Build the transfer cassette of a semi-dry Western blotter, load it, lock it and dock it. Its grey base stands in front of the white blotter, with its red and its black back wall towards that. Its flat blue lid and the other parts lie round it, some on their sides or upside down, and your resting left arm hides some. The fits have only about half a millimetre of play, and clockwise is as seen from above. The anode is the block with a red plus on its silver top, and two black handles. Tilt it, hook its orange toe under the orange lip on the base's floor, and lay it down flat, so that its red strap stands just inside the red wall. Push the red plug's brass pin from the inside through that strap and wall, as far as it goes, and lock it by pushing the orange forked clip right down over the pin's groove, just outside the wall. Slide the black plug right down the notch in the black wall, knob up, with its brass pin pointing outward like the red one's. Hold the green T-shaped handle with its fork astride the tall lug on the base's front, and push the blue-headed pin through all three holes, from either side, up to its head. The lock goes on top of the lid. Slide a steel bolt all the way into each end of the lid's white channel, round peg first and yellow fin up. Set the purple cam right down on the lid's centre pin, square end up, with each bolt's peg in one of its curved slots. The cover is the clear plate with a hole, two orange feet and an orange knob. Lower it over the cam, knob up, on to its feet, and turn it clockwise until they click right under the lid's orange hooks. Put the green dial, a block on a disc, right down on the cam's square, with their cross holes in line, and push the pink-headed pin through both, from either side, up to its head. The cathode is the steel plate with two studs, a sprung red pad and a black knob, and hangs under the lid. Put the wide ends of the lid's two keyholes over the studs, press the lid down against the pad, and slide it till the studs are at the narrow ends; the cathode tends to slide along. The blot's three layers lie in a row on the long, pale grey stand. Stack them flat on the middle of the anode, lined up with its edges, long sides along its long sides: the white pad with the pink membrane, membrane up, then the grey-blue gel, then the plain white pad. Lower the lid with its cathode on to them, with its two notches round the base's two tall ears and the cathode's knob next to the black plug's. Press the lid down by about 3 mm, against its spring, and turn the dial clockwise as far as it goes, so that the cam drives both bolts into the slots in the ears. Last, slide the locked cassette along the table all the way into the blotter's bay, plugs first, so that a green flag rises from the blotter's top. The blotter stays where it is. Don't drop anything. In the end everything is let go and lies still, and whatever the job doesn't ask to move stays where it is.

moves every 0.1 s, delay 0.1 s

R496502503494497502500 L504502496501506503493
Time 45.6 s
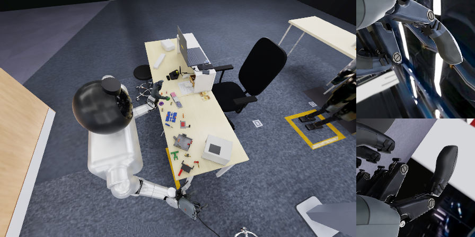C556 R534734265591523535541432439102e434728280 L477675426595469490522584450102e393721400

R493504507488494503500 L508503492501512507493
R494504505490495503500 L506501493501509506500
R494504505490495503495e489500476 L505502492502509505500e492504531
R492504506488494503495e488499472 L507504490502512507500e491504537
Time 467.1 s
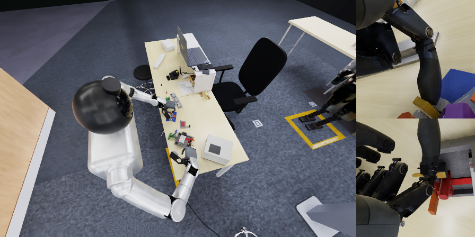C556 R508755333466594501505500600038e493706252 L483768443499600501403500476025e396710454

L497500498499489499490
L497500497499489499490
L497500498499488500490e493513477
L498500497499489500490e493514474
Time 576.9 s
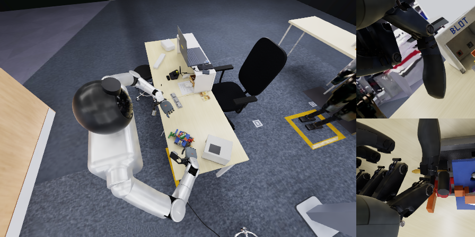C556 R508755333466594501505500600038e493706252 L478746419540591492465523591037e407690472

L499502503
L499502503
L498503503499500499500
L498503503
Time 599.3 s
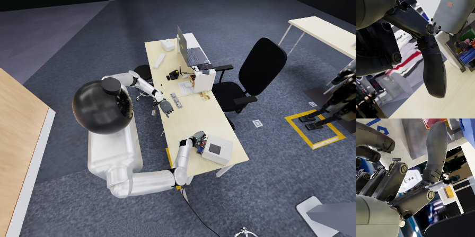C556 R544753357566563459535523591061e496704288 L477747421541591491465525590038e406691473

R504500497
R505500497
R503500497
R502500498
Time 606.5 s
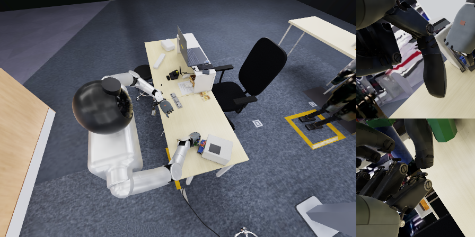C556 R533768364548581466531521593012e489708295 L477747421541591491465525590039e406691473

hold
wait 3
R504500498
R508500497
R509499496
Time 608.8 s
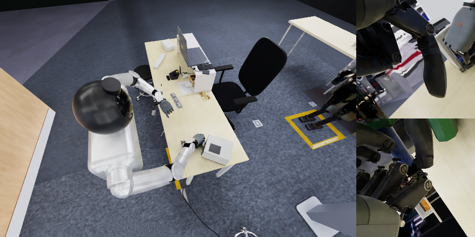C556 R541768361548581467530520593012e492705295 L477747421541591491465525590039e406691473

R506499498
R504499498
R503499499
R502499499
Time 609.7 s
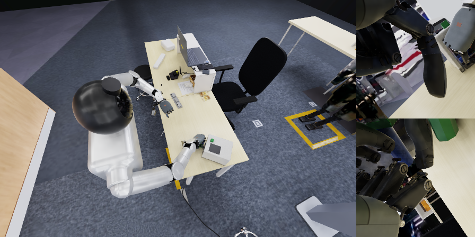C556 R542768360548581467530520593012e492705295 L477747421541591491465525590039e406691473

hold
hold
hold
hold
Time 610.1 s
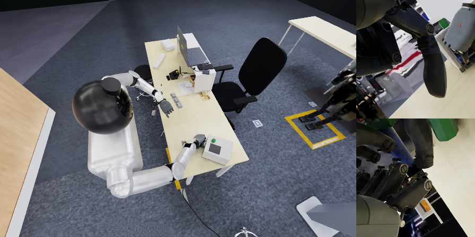C556 R543768360548581467530520593012e492705295 L477747421541591491465525590039e406691473

hold
hold
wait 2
R501500500
R503500499
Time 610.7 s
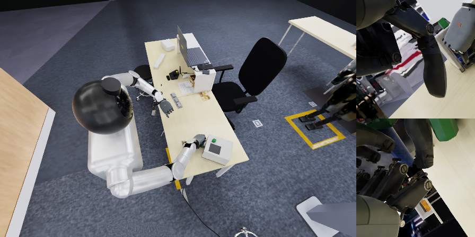C556 R543768360548581467530520593012e492705295 L477747421541591491465525590039e406691473

R502499500
hold
hold
hold
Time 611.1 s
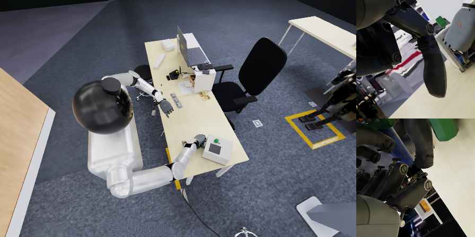C556 R543768360548581467530520593012e492704295 L477747421541591491465525590039e406691473

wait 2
R501499500500500500533
R501499500500500500533
R501499500500500500518
R499502500499500500505
hold
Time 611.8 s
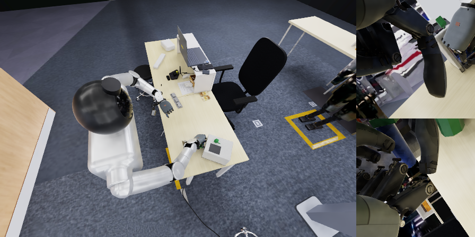C556 R544768360548581467531520593031e492704295 L477747421541591491465525590039e406691473

R498501501
R498501501
R495495501
R491489502
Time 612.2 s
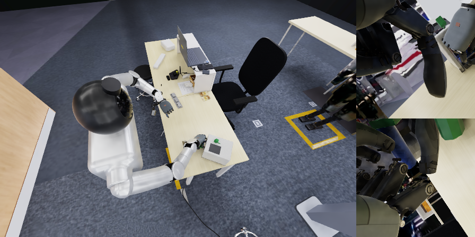C556 R543767360548581466531520593032e493704295 L477747421541591491465525590039e406691473

R489486500
R489485498500501500500
R487482487497506496500
R484480477493510493500
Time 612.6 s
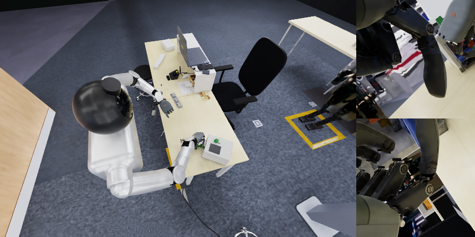C556 R539760360549580465533521592032e494705290 L477747421541591491465525590039e406691473

R487488479494507495500
R493495485496504496500
R496497487497504497500
R496497489497504498500
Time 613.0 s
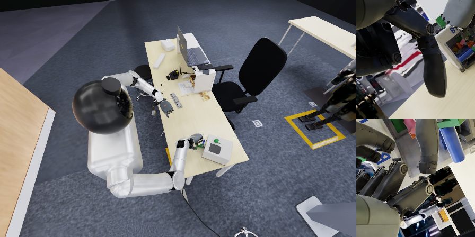C556 R535755353552572454543524587032e493708284 L477747421541591491465525590039e406691473

R497497490497504498500
R497497491498503498500
R497498492498502498500
R498500492498502498500
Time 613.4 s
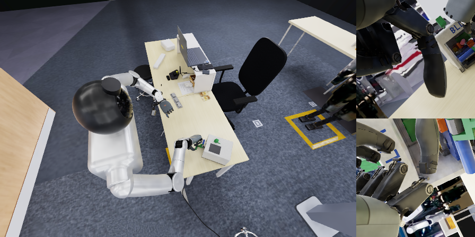C556 R533753350552569449548526584032e492709282 L477747421541591491465525590039e406691473

R499500493498502499500
R499500493498503499500
R499499493499503498500
R498500494
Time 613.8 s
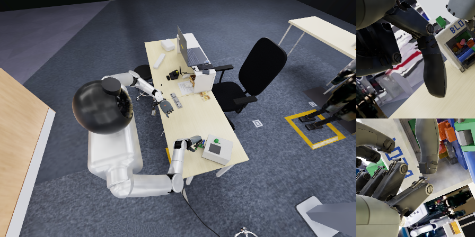C556 R533752347552566446551526582032e491710281 L477747421541591491465525590039e406691473

R499501494499501499500
R500500494498502499500
R499500495
R499500496499502499500
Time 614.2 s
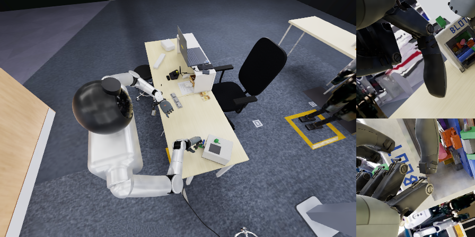C556 R533751345552564444553527580032e491711280 L477747421541591491465525590039e406691473

R499500495
R498500495499502499500
R499500494
R499501494498501499500
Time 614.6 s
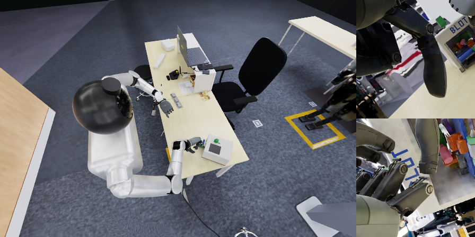C556 R532751344552563442556526579032e490712280 L477747421541591491465525590039e406691473

R500500494
R499500496499502499500
R499501497
R499502499
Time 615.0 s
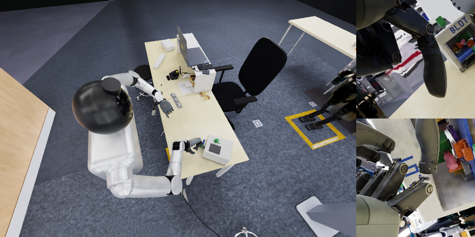C556 R532750342552561440558527577032e490712279 L477747421541591491465525590039e406691473

hold
hold
hold
hold
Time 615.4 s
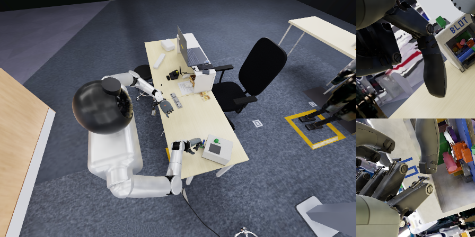C556 R532751342552561440558527577032e489712279 L477747421541591491465525590039e406691473

hold
hold
hold
hold
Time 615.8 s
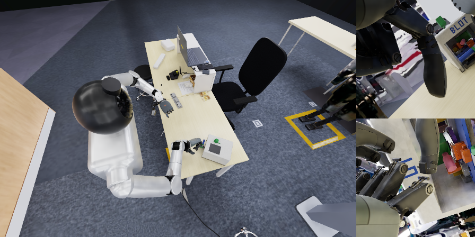C556 R532751342552561440558527577032e489712279 L477747421541591491465525590039e406691473

hold
hold
hold
hold
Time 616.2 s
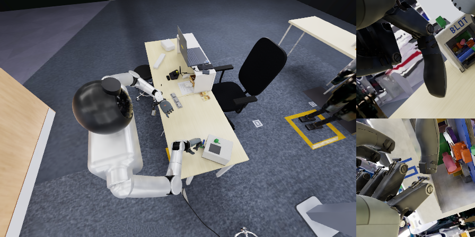C556 R532751342552561440558527577032e489712279 L477747421541591491465525590039e406691473

done
